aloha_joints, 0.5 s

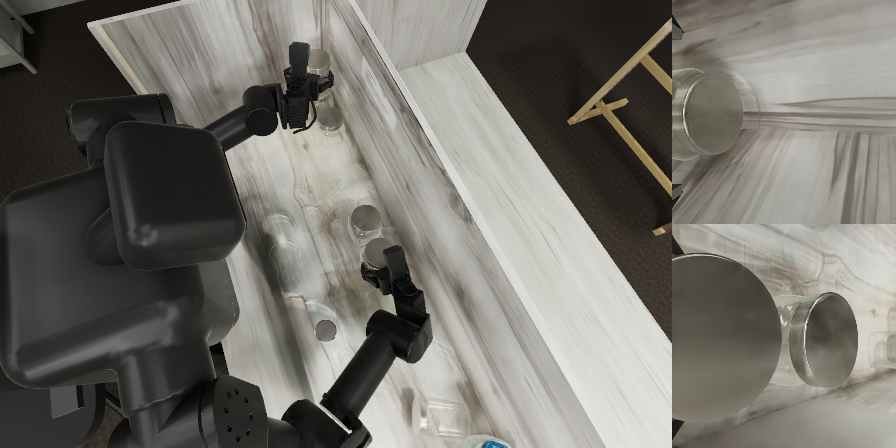R joints -18 -22 38 -79 7 11 60, 403 -14 63, 0 76 -65, 100 0 0, 87. L joints 13 23 14 -120 46 28 69, 404 533 262, 46 82 -34, 87 -49 0, 97. Camera 196 -210 1009, 13 34 -93, 93 -36 0
[0.228, 0.400, 0.250, -2.103, 0.809, 0.484, 1.200, 0.91, -0.311, -0.383, 0.666, -1.383, 0.125, 0.192, 1.054, 0.82]

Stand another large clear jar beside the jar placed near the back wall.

[0.177, 0.409, 0.252, -2.002, 0.789, 0.451, 1.148, 1.00, -0.309, -0.385, 0.666, -1.380, 0.125, 0.183, 1.053, 0.92]
